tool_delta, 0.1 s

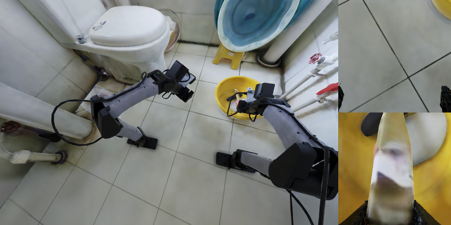R 372 630 310, 9 90 43, 97 2 -23, 39. L 37 532 385, 43 83 36, 64 0 -77, 93. Camera 734, -9 90 43, 99 10 0

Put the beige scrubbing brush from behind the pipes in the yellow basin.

R493501496498493501481 L500500500500500500501
